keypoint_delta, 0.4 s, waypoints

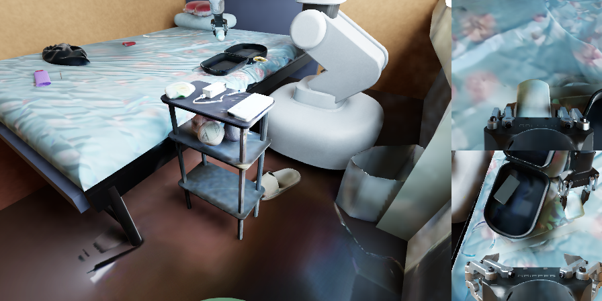R 126 116 1601, -5 98 -17, -95 0 30, 103. L -38 302 1527, 5 81 58, 100 0 -8, 53. Camera 407, -1 61 79, 100 2 0

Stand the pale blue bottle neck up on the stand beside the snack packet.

R500500500504500499495499502 L493467386479539416505532436
